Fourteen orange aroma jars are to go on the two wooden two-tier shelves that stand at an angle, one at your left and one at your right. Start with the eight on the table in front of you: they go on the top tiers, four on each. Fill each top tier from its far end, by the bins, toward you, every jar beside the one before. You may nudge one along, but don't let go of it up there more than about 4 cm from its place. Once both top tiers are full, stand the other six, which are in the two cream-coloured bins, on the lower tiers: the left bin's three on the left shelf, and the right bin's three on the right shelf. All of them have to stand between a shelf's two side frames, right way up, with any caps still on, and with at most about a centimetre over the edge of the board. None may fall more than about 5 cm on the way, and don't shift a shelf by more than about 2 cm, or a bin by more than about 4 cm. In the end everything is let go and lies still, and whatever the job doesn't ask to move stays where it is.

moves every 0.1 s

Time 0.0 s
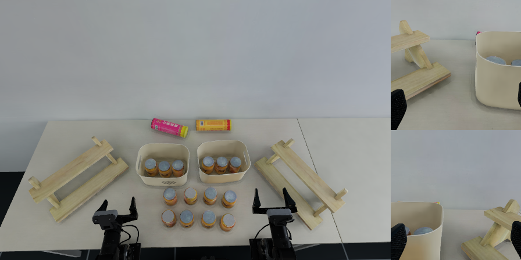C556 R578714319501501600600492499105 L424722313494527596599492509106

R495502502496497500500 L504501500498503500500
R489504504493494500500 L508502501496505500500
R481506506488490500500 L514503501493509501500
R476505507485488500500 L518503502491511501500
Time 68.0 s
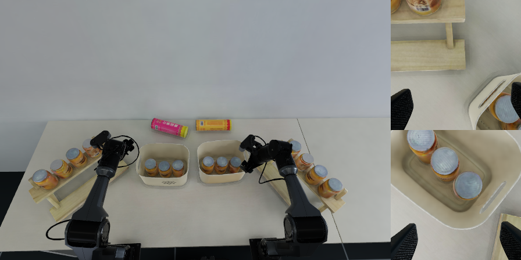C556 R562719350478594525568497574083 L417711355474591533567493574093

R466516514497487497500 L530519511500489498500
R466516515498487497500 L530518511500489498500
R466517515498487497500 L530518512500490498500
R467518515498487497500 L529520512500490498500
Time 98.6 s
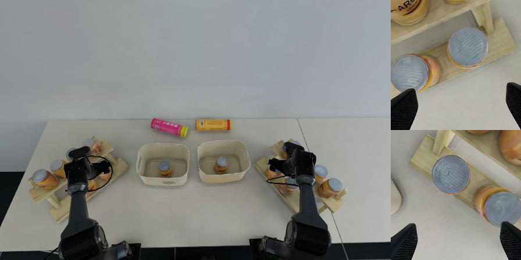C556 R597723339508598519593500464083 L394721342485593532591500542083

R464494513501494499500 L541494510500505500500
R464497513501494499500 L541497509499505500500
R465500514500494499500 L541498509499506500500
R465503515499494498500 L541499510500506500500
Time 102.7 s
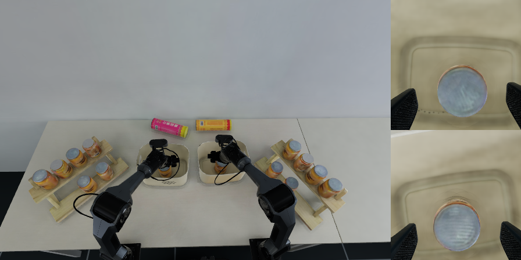C556 R539745366502595532600498499083 L463742364497593536600500508083

R498533499 L502532500
R501526498 L499525499
R501519498 L498519498
R501513498 L498513498
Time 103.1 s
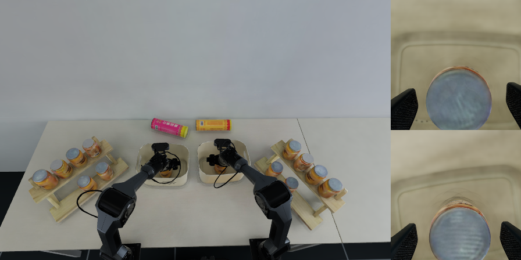C556 R538753366502595532600498499083 L463750365497593536600500508083

R501511498 L498510498
R501508497499500499495 L498507498500499500494
R502505497499500499495 L498505497499499500494
R502504497 L498503497
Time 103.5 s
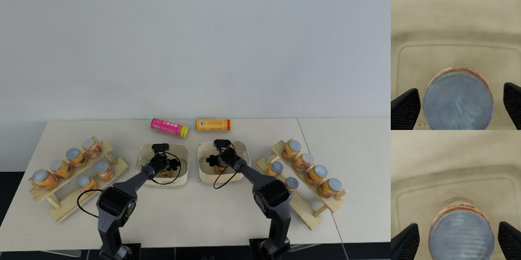C556 R538754366502595532600498499079 L463752365497593536600500508078

R502503497 L498503497
R502503497 L498503497
R502503496 L498502497
R502503497499500500492 L498502497499499501492
R501502498499500500492 L498502497499499501492
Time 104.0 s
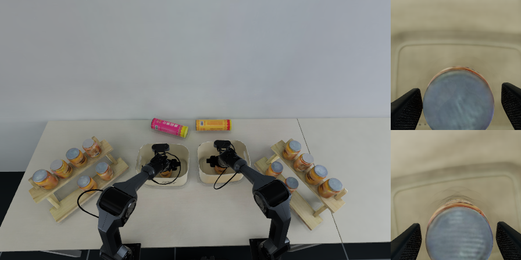C556 R538755366503595531600497499073 L463752365497593536600500508073

L498501497
L498501498
hold
hold
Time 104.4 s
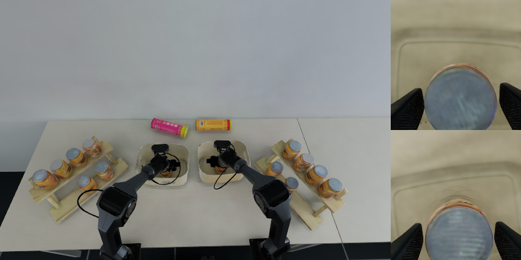C556 R538755366503595531600497499072 L463752364497593535600500509071

R500499500500500500460 L500500500500501500460
R500500500500500500460 L500500500500500500460
R500500500500500500460 L500500500500501500460
R500500500500500500460 L500500500500500500460
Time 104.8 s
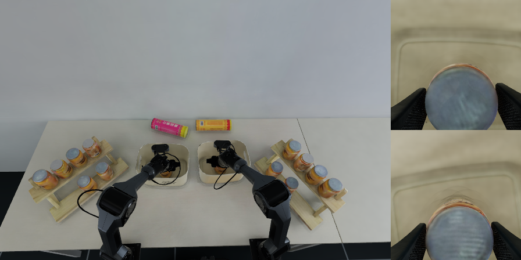C556 R538755366503595531600497499063 L463752364496593535600501509063

R500500500500500500460 L500500500500500500460
R500489499 L500490500
R500479499 L500479500
R500468499 L500468500
R500457501 L501456502
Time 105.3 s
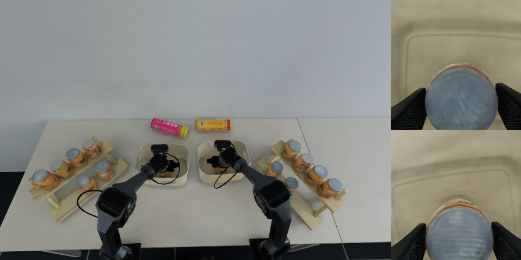C556 R539752364504596528600496498063 L461750362493595531600504509063

R498462504503499502490 L504461506504501497490
R498473504504499502490 L505472507505501497490
R499484503503499501490 L504482507504500497490
R499488504 L504486507504500497490
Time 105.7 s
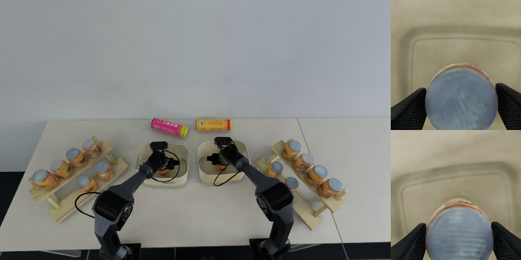C556 R539747364503596528600497499063 L462745362494595532600503509063

R499488504 L504486507504500497490
R499487504503500501490 L504486507504500497490
R499489504503500501490 L504488507504500498490
R499492503 L502491505503500498490
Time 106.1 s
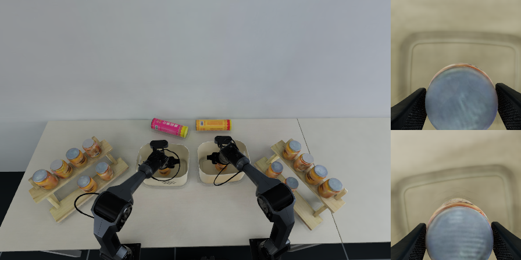C556 R538745365503595530600497499063 L462742363496594534600501509063

R500496502 L501496503
L501498502
hold
hold
hold
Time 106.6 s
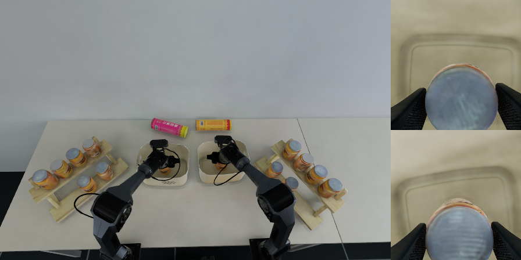C556 R538744365502595530600498499063 L463741364497594535600501509063

hold
hold
hold
R503488499 L496487498
R506475497501501500490 L492474497500498500490
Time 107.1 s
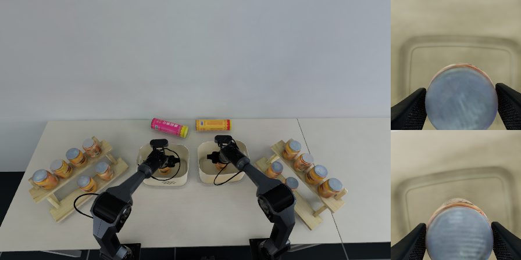C556 R538742365503595531600497499063 L463739364497593536600500508063

R513460493501503500490 L482459493499496501490
R519452490502505500490 L473450489498494501490
R525454487501506500490 L466452484497493501490
R527459484501507500490 L464458482497492501490
